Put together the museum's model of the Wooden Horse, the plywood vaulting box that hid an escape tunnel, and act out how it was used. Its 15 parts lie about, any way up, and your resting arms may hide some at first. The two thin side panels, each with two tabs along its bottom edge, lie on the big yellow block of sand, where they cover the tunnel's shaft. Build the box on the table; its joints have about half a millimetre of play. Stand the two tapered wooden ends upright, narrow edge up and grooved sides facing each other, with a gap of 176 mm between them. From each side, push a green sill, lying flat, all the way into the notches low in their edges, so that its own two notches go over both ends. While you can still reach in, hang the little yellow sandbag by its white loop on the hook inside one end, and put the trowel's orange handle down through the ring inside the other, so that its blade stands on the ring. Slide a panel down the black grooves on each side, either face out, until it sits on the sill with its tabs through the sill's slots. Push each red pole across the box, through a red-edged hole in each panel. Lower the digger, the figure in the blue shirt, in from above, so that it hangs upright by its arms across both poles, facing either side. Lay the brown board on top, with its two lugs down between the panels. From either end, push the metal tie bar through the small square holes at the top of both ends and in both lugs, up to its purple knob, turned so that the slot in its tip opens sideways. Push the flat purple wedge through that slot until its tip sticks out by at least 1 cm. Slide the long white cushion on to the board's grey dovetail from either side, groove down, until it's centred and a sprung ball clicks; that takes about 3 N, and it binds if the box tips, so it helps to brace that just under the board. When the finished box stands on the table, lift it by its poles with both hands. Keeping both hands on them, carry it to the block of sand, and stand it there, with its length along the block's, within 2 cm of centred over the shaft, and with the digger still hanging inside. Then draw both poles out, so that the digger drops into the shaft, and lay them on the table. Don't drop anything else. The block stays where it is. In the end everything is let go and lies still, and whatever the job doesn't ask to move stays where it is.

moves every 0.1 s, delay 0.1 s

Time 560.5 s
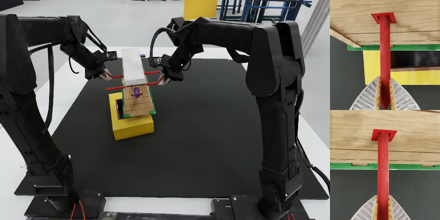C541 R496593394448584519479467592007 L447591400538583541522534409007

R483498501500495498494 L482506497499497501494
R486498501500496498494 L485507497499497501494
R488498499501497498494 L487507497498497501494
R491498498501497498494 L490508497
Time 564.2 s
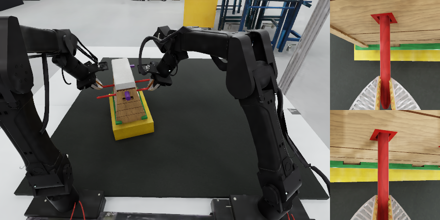C541 R487601396448584514472468590007 L437600399534585541528532410007

R502508503 L500508505
R502506503 L500507504
R503505502 L500506504
R503505502 L500506504
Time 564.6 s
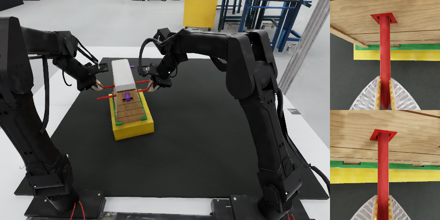C541 R486602397448584514472467590007 L437601399534585542528533410007

R503505501 L501505504
R504504501 L501505503
R504504501 L501505503
R504504501 L501505503
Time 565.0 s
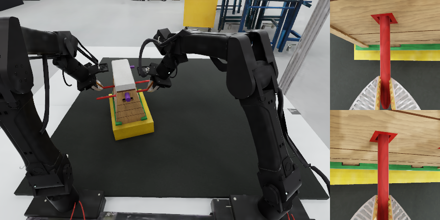C541 R486602397447584515472466590007 L437602399534584542528533410007

R505504501 L501505503
R505503501 L500504502
R505503501 L500504502
R505503500 L500504502
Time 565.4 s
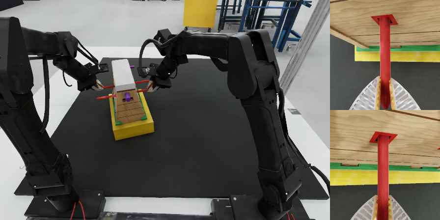C541 R486603397447583516472465589007 L437602399534584542528534410007

R504503500 L500504502
R504503500 L499504501
R504503500 L499503501
R503503499 L499503500
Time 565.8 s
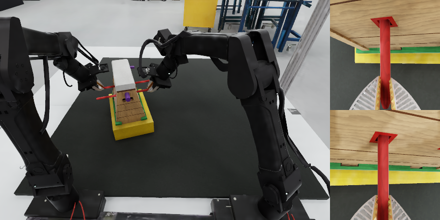C541 R486603397447583516472465589007 L438602400535584542528534410007

R503503499 L499503500
R503503499 L498503500
R502502499 L498503500
R502503499 L498503500
R502503499 L499503500
R502502499 L499503500
R502502499 L499502500
R502502499 L498502500
R502502499 L498503500
R502502499 L498502500
R502502500 L499502500
R500501500499502499514 L499502500498500500514
R499500499498504498514 L499501500498501500514
R499500500499503499511 L499500499498501500511
R497498500 L501495496
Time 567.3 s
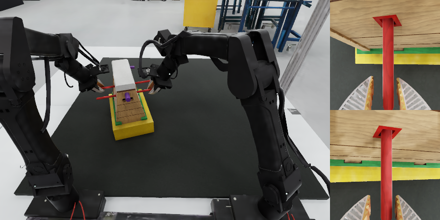C541 R487604396449585516473467590019 L437604401535584542528534410019

R496496502 L501492495
R495496501 L501492495
R495496500 L501492495
R495496501 L501492495
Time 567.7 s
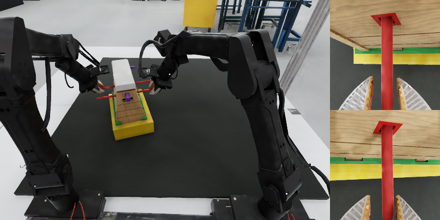C541 R487604396450585516474467591019 L437604401535584542528533410019

R496496501 L501492495
R496496501 L501494494
R496496501 L501496494
R496496501 L501497495
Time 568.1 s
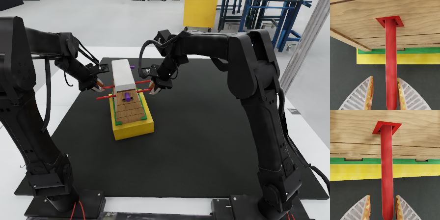C541 R487604396450585516474468591019 L437603401535584541527533410019

R496496501 L501496498
R496497501 L501495500
R496497501 L500495501
R496497501 L500495501
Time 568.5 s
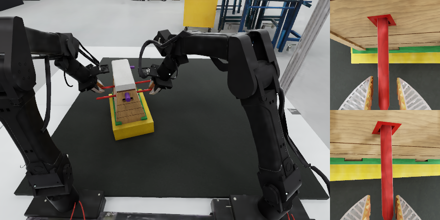C541 R487604396450585516475468591019 L438603400535585540527531409019

R497497501 L500496501
R497498500 L500497501
R498499499
R498500499
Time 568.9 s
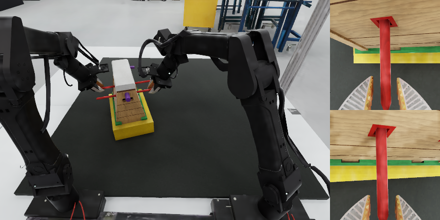C541 R487603397449584517475467591019 L438602400535584541527533409019

hold
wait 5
R500501500499500499495 L500500500500500500495
R500501500499501499495 L500501500500500500495
R501502500499500499495 L500501500500500500495
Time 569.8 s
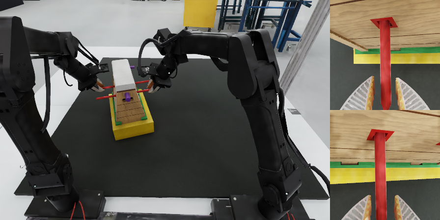C541 R486602397448584517475466590016 L438602400536584541527533409016

R502506498498500499495 L500501500500500500495
R502506499498501499495 L500501500500500500495
R502506499499501499495 L500501500500500500495
R502506500499501499495 L500501500500500500495
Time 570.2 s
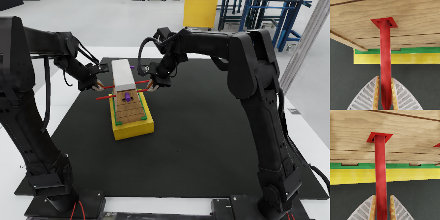C541 R486601397448584517475466591009 L438602400536584541527532409009

R501505501500500499495 L500500500500500500495
R501505501500500499495 L500501500500500500495
R501504501500500499495 L500501500500500500495
R501504501500500499495 L500500500500500500509
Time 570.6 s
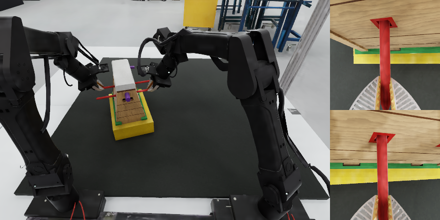C541 R486602396448584516474467591007 L438602400536584541527532409007

R501504502500500499509
R501504502 L500501499
R503504503 L498501498
R506504504501501500500 L496501497
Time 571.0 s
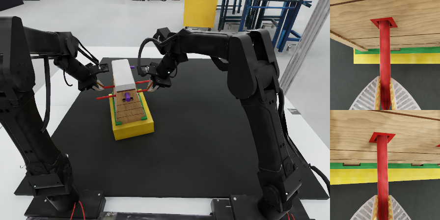C541 R486602396448584516474467591007 L438602400536584541527533409007

R511504505 L491501495
R515505505 L487501493
R520503505 L482502492
R525503506500500499500 L479503491
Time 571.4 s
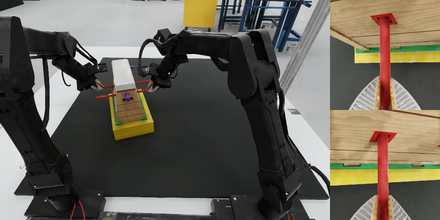C541 R486602396447583516474467591007 L436602399537583541526533409008

R527503506 L482503492
R530503507500502496500 L485503493
R532503507500503495500 L488503494
R535503508500503494500 L487503494
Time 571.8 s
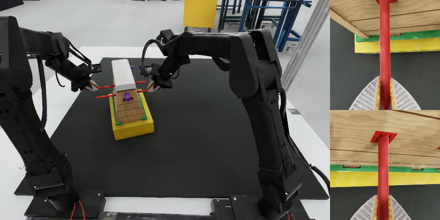C541 R486602396443581514473466590007 L432602398537583541527533409007

R537503508500504494500 L486503494
R537503508500505493500 L488503494
R539503509501505492500 L488503495498499503500
R541503510501506491500 L488503495498499503500
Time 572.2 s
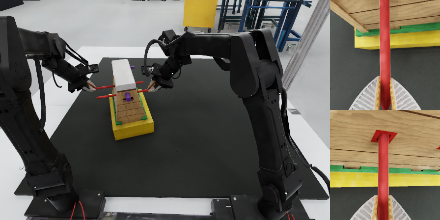C541 R487602397441580512472466590007 L430602397538583541527533409007

R541503510501506491500 L489503496499499503500
R540503510501507491500 L489503497499499503500
R539503510502507491500 L489503497499498503500
R539503510502507490500 L490503497499498503500
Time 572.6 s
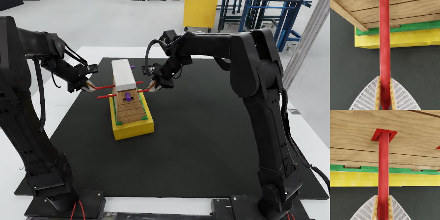C541 R487602397440579512472466590007 L430601397538583541526533409007

R539503510501507490500 L490503497499498503500
R538503510501507490500 L491503497498498503500
R538503510501507490500 L491503497498498503500
R538502510501507490500 L493503498499499503500
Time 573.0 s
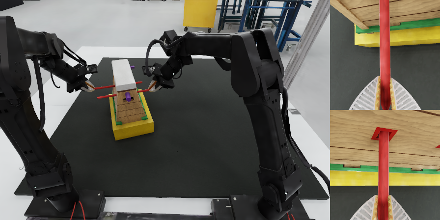C541 R487602397440579512472465590007 L429602397538583541527533409007

R538502510501507490500 L495502499
R538502510501507490500 L497502500
R538503510501507490500 L497502500
R538503510501507490500 L497502500
R538503510501507490500 L498502500
R538502510501507490500 L498502500
R534502509501507490500 L498502500
R529502508501507490500 L498501500
R523502506501507490500 L498501500
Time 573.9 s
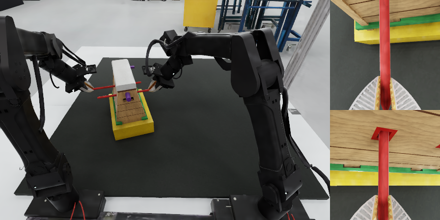C541 R487602397440579512472465590007 L428602397537583541526533409007

R517501504501507490500 L498501500
R512501503501506490500 L500501501500499501500
R508501502501506490500 L502500501
R507501502501505492500 L504500501
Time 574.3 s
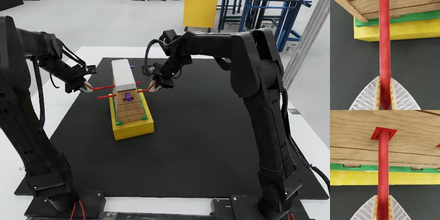C541 R487602397442580513473466590007 L427602397535584541526533409007

R505502501500505493514 L506500501500499498514
R503502500500504494512 L508500501500499498513
R499501499500503495507 L511499501500500496507
R495499496499501497500 L516497501501500493500
